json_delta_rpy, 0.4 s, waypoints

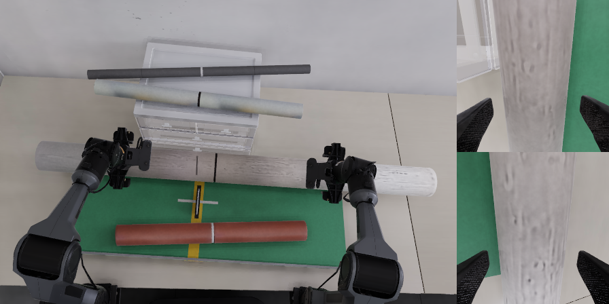R 347 -336 141, 30 2 -95, 95 -3 30, 99. L 365 238 145, 29 -3 -96, -96 2 -29, 99. Camera -15 0 1124, 39 -5 -92, 2 -100 6

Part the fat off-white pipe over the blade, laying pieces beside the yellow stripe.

{"right": {"position": {"x": 12.0, "y": 1.3, "z": -38.6}, "rotation": {"roll": 0.0, "pitch": -0.5, "yaw": 0.1}}, "left": {"position": {"x": 13.7, "y": 1.2, "z": -37.4}, "rotation": {"roll": 1.4, "pitch": -1.4, "yaw": -0.7}}}
